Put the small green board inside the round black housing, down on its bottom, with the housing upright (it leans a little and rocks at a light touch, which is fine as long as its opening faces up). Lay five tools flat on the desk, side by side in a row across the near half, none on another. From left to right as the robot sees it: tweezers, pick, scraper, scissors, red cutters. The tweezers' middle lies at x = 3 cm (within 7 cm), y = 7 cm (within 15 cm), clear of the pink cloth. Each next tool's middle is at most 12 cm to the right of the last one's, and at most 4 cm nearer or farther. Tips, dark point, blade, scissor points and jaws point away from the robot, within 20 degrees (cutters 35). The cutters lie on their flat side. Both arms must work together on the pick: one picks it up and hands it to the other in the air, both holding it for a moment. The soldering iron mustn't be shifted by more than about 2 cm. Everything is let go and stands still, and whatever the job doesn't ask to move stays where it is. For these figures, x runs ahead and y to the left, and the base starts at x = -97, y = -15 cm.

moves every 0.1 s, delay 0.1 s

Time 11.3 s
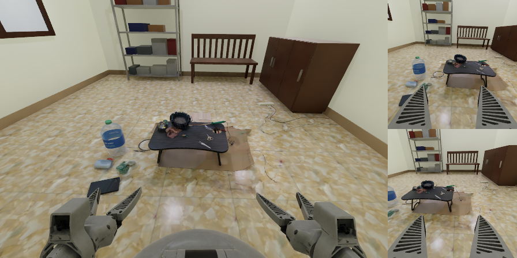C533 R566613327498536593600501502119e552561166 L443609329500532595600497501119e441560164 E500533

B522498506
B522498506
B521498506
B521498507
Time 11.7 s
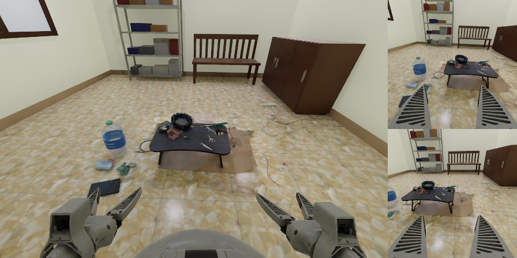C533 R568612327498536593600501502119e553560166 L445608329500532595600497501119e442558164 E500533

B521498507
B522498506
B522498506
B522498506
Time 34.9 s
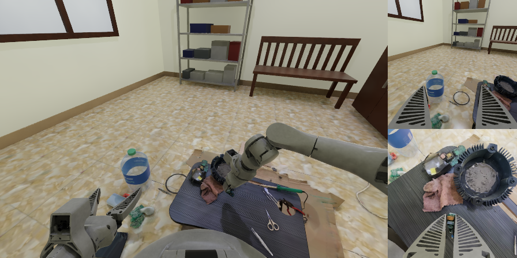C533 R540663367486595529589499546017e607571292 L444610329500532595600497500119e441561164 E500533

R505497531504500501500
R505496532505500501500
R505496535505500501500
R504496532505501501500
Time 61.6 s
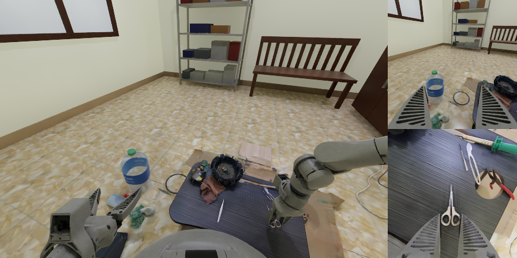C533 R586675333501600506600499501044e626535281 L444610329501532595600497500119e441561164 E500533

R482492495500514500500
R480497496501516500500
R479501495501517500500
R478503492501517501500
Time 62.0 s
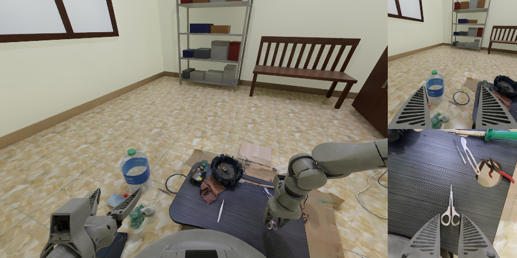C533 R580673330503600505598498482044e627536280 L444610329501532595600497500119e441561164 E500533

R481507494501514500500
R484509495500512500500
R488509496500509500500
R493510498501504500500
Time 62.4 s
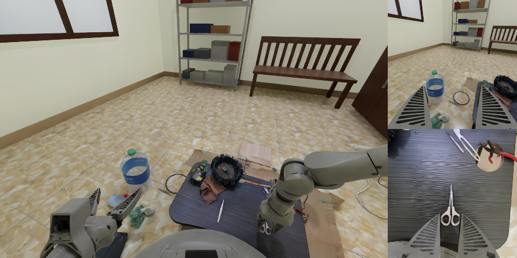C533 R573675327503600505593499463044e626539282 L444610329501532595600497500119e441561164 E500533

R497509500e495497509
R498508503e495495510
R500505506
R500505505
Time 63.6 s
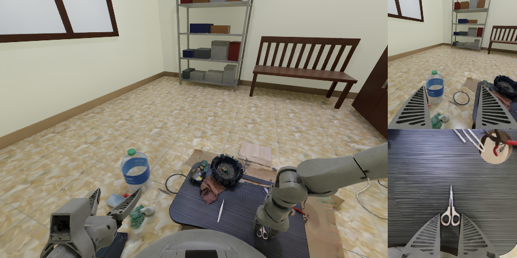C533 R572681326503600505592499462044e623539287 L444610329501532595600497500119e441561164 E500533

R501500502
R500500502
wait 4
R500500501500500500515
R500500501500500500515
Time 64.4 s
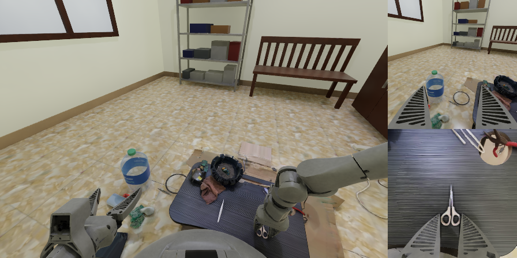C533 R572681327504600505592499461046e623539287 L444610329501532595600497500119e441561164 E500533

R500500500500500500510
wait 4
R500497500
R500495500
R502484501500498500500
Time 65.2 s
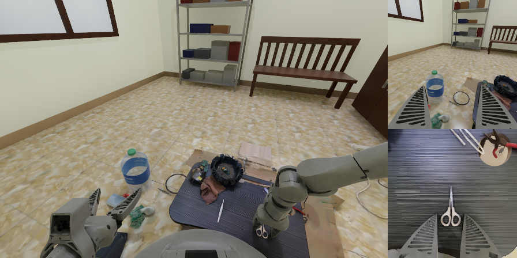C533 R572681328504600506592499461057e623538286 L444610329501532595600497500119e441561164 E500533

R505474502501496500500
R515476510505490498500
R523483516508484497500
R525491516508482498500
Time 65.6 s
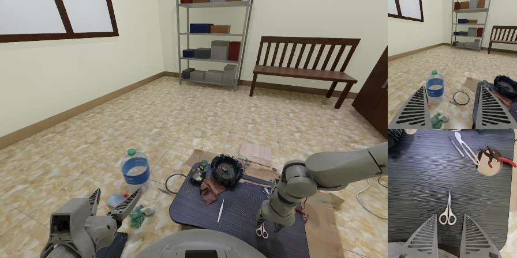C533 R576674329505599510596499471057e626534282 L444610329501532595600497500119e441561164 E500533

R524494517508482499500
R526496518509483499500
R526496518509483499500e511510464
R526496517509483499500e510515460
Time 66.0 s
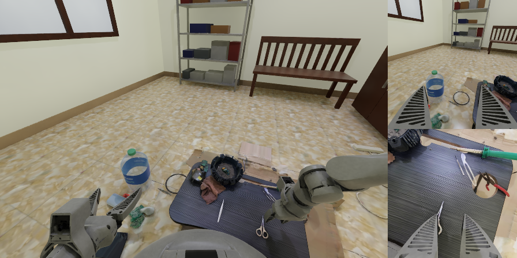C533 R586672336502597523600499497057e630532273 L444610329501532595600497500119e441561164 E500533

R528498513508483500500
R528498513508483501500
R528496518509484501500
R527495519509484502500e500515467
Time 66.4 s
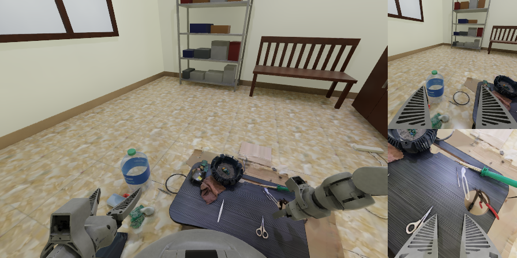C533 R596672341494594534597498523057e633536259 L444610329501532595600497500119e441561164 E500533

R526495520509483503500e499512479
R527497520506484503500
R518499512504491501500
R509500503
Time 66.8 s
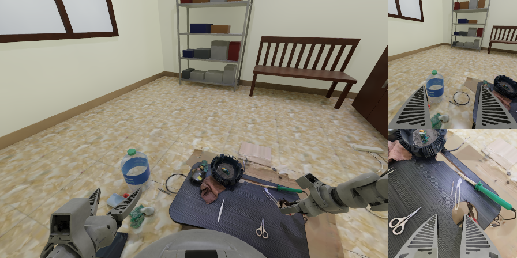C533 R606671348482590540590498544057e633540251 L444610329501532595600497500119e441561164 E500533

hold
R502501499
R502501499
R502501499
hold
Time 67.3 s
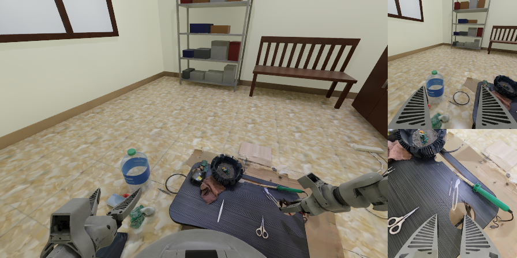C533 R607671348482590540589498545057e633540251 L444610329501532595600497500119e441561164 E500533

hold
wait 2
R508499505503493502495
R517498509506487503495
R514500505504492502494
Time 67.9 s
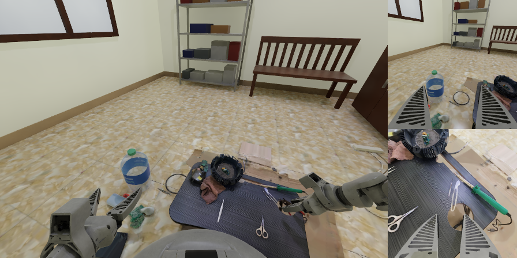C533 R609670350478588541586498551054e633540251 L444610329501532595600497500119e441561164 E500533

R512501505503493502494
R511498508504491503495
R514501505504491502494e500505508
R508503500502495501494e500506503
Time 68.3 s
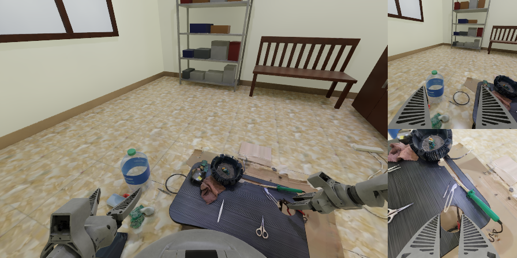C533 R614669353469585544579497561045e633540253 L444610329501532595600497500119e441561164 E500533

R506505497500496501494
R506502501501495502494
R505499505502495502494
R504501502501496501494
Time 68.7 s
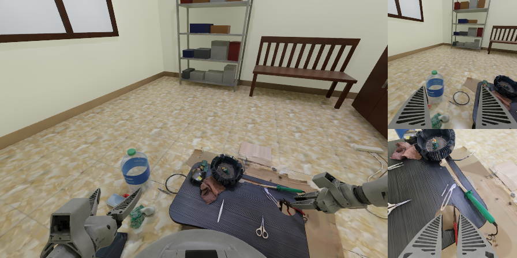C533 R617670353465583543575497566036e633541256 L444610329501532595600497500119e441561164 E500533

R504500503501496501494
R504499505502496502494
R504500504502497502494e499507506
R502501501501498501494
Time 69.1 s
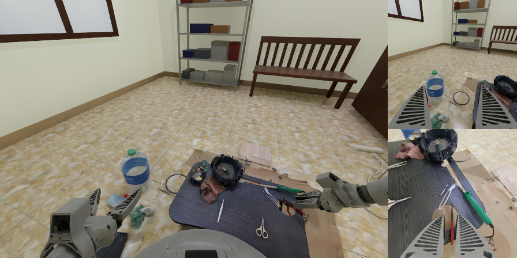C533 R619670355461581543571497570026e632542259 L444610329501532595600497500119e441561164 E500533

R500502499500499500494
hold
R499498502
R499498502
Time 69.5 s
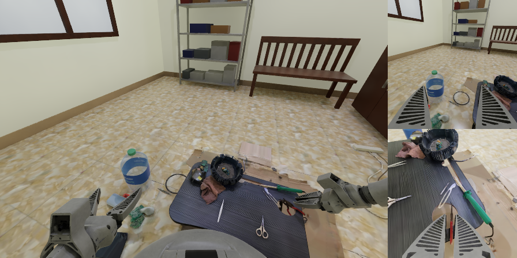C533 R620671354460581543570497571019e632544260 L444610329501532595600497500119e441561164 E500533

R498498503
R498498503
R499499502
hold
hold
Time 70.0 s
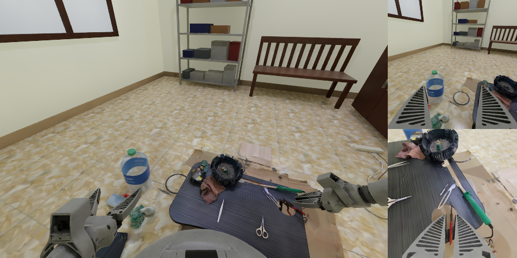C533 R620670355460581543570497571019e632544260 L444610329501532595600497500119e441561164 E500533

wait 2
R496507503498501500500
R492514507497501500500
R492518507496501500500
R493518504496501499500
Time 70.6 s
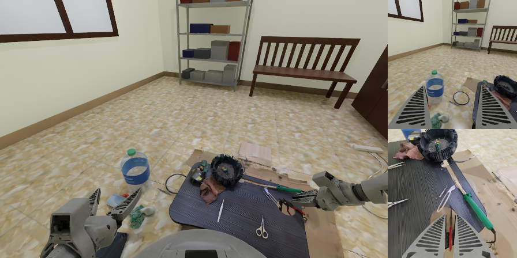C533 R617673358460582542571498571019e631544264 L444610329501532595600497500119e441561164 E500533

R495515501497501499500
R498512500
R501511499
R501509500
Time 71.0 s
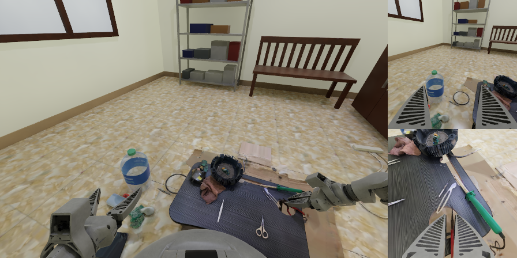C533 R615678358461583540571500570019e630546268 L444610329501532595600497500119e441561164 E500533

R501506500
R500505500
R500505501
R501504501
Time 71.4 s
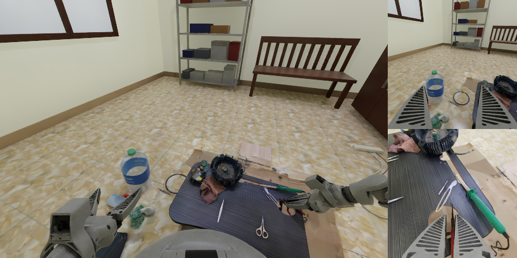C533 R615681358461583539571500570019e629548269 L444610329501532595600497500119e441561164 E500533

R501503500
R501503500
R501502501
R501502501
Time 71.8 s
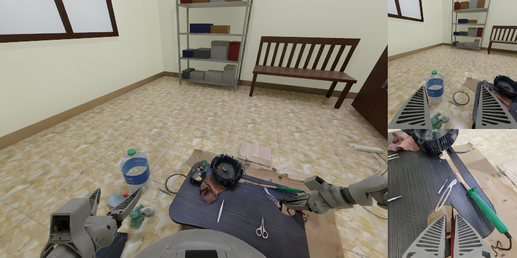C533 R615682358461583539571500570019e629549270 L444610329501532595600497500119e441561164 E500533

R500501501
R500501501
hold
hold
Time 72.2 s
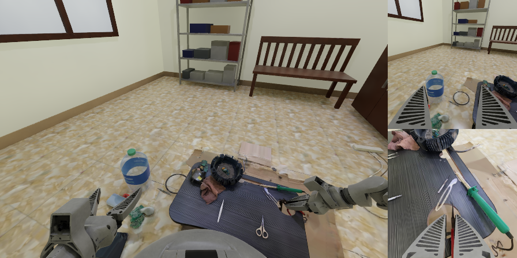C533 R615683358461583539571500570019e629549270 L444610329501532595600497500119e441561164 E500533

hold
R501499502
hold
hold
hold
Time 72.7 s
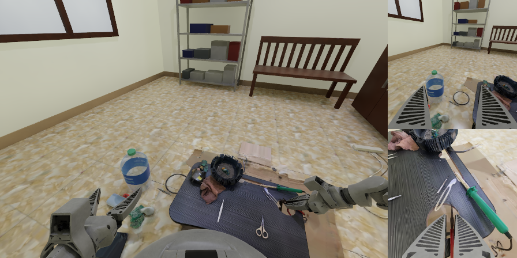C533 R616683358461583540572500570019e629549270 L444610329501532595600497500119e441561164 E500533

hold
R500500500500500500495
R500500500500500500495
R500500500500500500492
R500500500500500500493
R500500500500500500495
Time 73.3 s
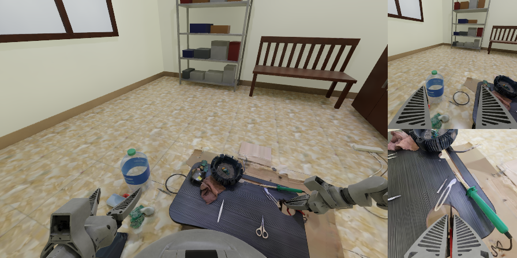C533 R616683358461583540572500570009e629549270 L444610329501532595600497500119e441561164 E500533

R500500500500500500495
R500500500500500500495
R500500500500500500495
R500498500500500500505
R500496500
R500491499
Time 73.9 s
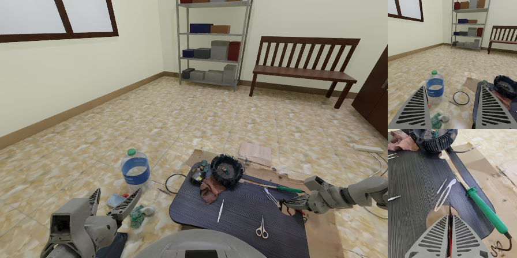C533 R616682359461583540572500570007e629549270 L444610329501532595600497500119e441561164 E500533

R501488497
R501482497
R500477498
R500472500
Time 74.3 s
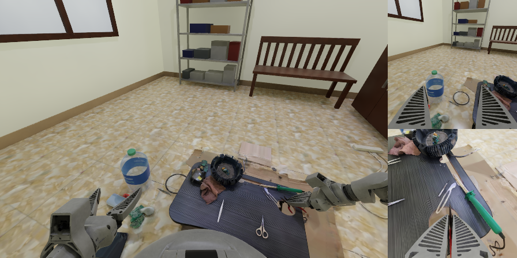C533 R615677358461583540572500570007e630545268 L444610329501532595600497500119e441561164 E500533

R501470501
R501473501
R501476501
R500486500
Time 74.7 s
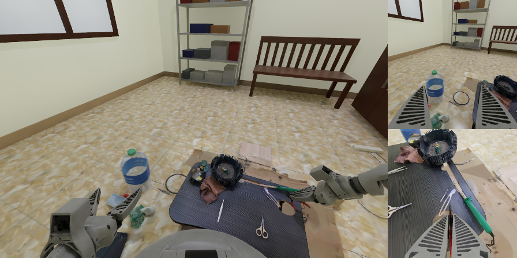C533 R616666358461583540572500570007e632541262 L444610329501532595600497500119e441561164 E500533

R500494500
R500501497
R500503495
R500503495
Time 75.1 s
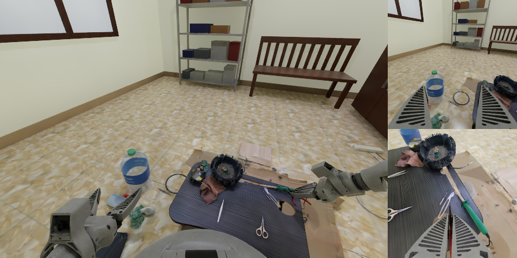C533 R616663360461583541572500569007e632540261 L444610329501532595600497500119e441561164 E500533

R500503495
R499502497
R500501498
hold
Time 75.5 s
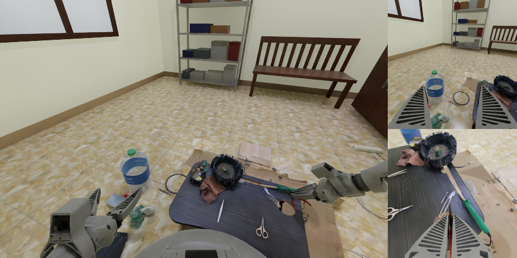C533 R616664359461583540572500570007e632540260 L444610329501532595600497500119e441561164 E500533

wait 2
R498497496496506501500
R496494493492511502500
R494493495490515503500
R494496496490516504500
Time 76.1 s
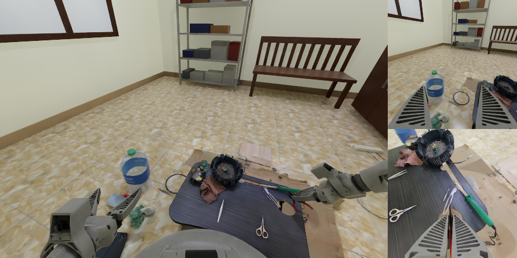C533 R615663356464586536578507562007e633539259 L444610329501532595600497500119e441561164 E500533

R494500492490516504500
R494501492490516504500
R493500494490516506500
R494500493490515506500
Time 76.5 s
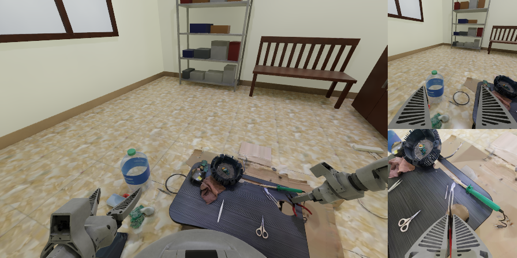C533 R612664352466589531589520541007e633538260 L444610329501532595600497500119e441561164 E500533

R496503490490515506500
R496503491490515507500
R496503491491515508500
R496504490491515508500
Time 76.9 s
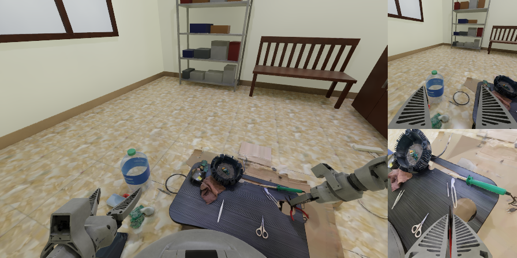C533 R609664348463589526593534517007e632538262 L444610329501532595600497500119e441561164 E500533

R496504489492516509500
R496503490493515510500
R496503490493515511500
R495503490494515511500
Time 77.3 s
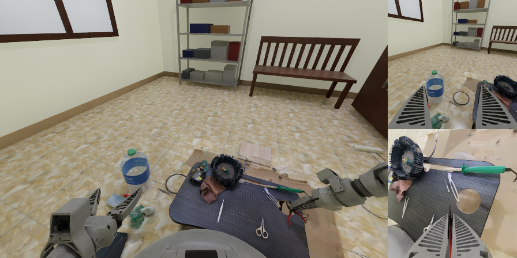C533 R607665344456586525588547493007e632539262 L444610329501532595600497500119e441561164 E500533

R495504489495515512500
R494503489496515513500
R495504488497515513500
R495504488498515513500
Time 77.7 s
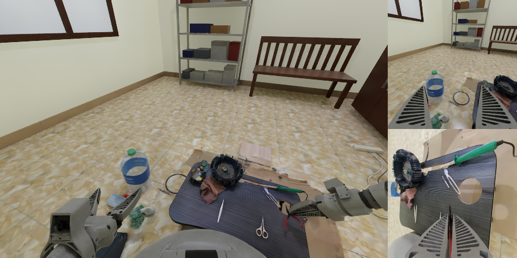C533 R604666339447579530575560473007e632542260 L444610329501532595600497500119e441561164 E500533

R496504489499516513500
R496504490500516512500
R496505488502515512500
R494506487503515513500
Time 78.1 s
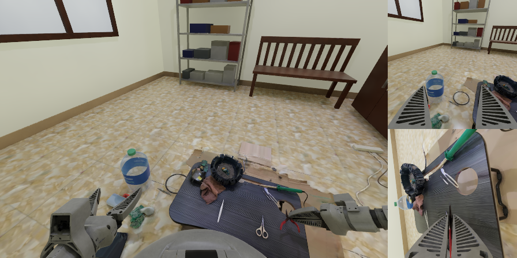C533 R601666336441569541555572459007e633546254 L444610329501532595600497500119e441561164 E500533

R495513484503514512500
R496517484503512510500
R497516486502507506500
R500515491500503502500
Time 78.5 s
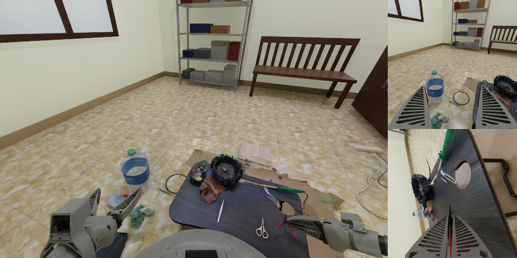C533 R598669331439556556535582455007e632549252 L444610329501532595600497500119e441561164 E500533

R501512499
R501509502
R501508503
R502506504
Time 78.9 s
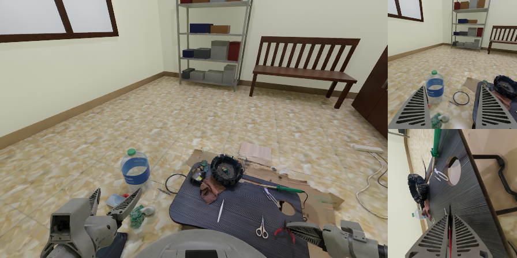C533 R598674329439556556533582454007e632551254 L444610329501532595600497500119e441561164 E500533

R502505503
R502504503
R501504504
R501503505
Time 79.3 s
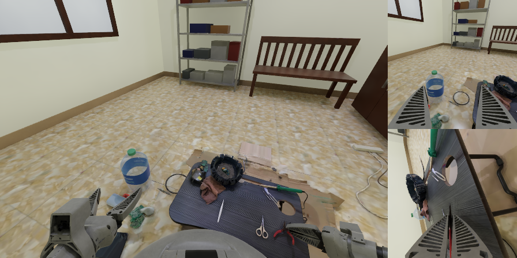C533 R598676329439556556533582454007e632553256 L444610329501532595600497500119e441561164 E500533

R502502505
R502501505
R501500504
R501499505
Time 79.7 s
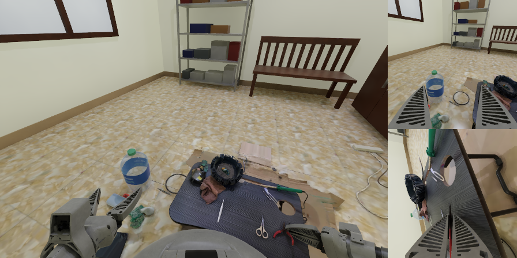C533 R598677329439556556533582454007e631554256 L444610329501532595600497500119e441561164 E500533

R502499505
R501499505
R501500503
R501500502
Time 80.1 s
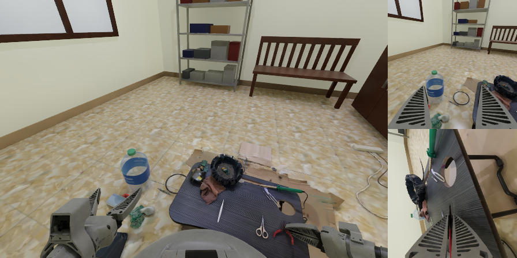C533 R599677330439556556533582454007e631554257 L444610329501532595600497500119e441561164 E500533

hold
hold
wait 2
R500499500500500500515
R500500500500500500515
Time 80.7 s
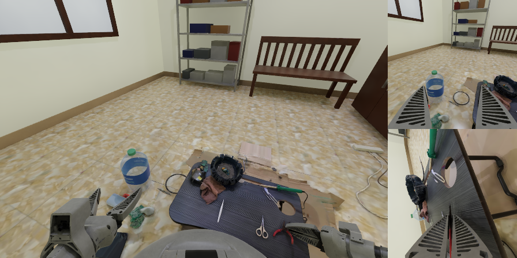C533 R599677330439556557533582454008e631554257 L444610329501532595600497500119e441561164 E500533

R500500500500500500511
hold
hold
hold
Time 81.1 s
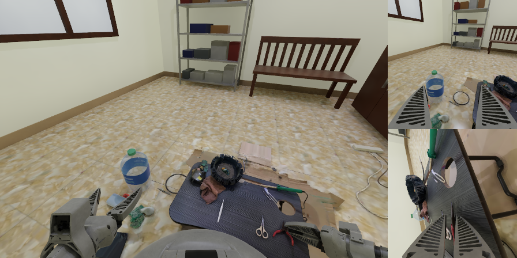C533 R599677330439556557533582454020e631554256 L444610329501532595600497500119e441561164 E500533

hold
R501498499
R502496498
R506491493
R509486487
R512483489497496498500
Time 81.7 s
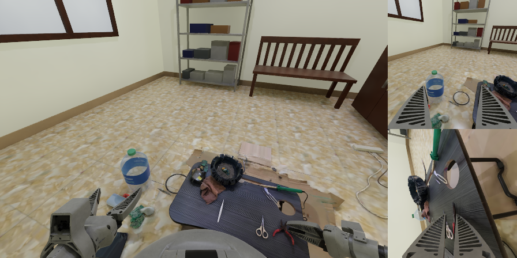C533 R601674329439555557533583455020e632552255 L444610329501532595600497500119e441561164 E500533

R512481494495492495500
R510485506495489492500
R507490514495487490500
R502496516494485489500
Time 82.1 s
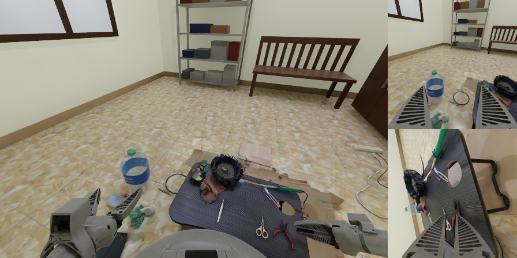C533 R604669328438564545546576454020e632547253 L444610329501532595600497500119e441561164 E500533

R500499516494484489500
R499500515495484489500
R500501515496484488500
R500501515497484487500
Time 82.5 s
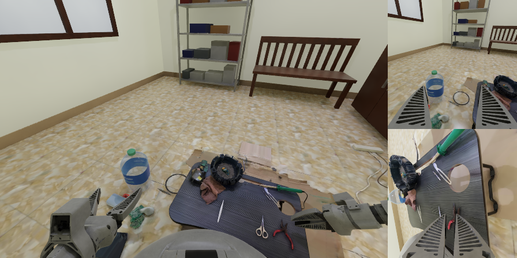C533 R605669333441576527566564460020e631544264 L444610329501532595600497500119e441561164 E500533

R500500515498484487500
R498499515499484488500
R498500515499483488500
R498501514500483487500
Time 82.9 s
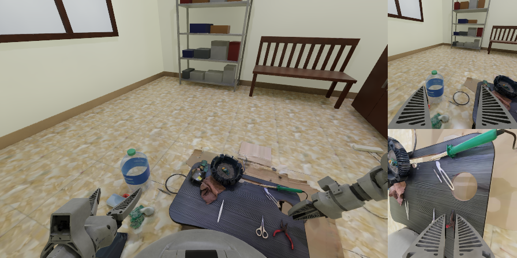C533 R605670339452586514583550475020e629541275 L444610329501532595600497500119e441561164 E500533

R499501514501484487500e493495517
R499500515502484488500e493496514
R500502510502484488500
R500502509502483488500
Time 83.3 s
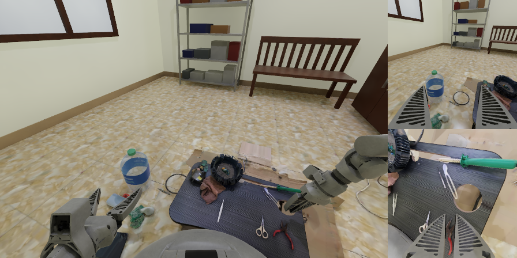C533 R605671345466594506594535495020e626538282 L444610329501532595600497500119e441561164 E500533

R498500516504483489500
R499500516505484489500
R500500515506484489500
R500500508504490493500
